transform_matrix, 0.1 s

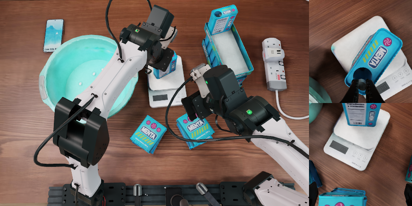R 279 -72 180, 49 32 -81, 53 -85 -1, 88. L 408 38 156, 31 -16 -94, -48 -88 0, 6. Camera 25 43 903, 30 1 -95, -1 -100 -2
right matrix: 0.693 0.527 0.492 0.279 0.420 -0.850 0.319 -0.072 0.586 -0.014 -0.810 0.180; gripper: 0.088
left matrix: 0.825 -0.475 0.306 0.408 -0.446 -0.880 -0.163 0.038 0.346 -0.002 -0.938 0.156; gripper: 0.006

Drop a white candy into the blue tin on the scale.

right matrix: 0.694 0.526 0.491 0.279 0.419 -0.850 0.318 -0.072 0.585 -0.015 -0.811 0.180
left gripper: 0.022
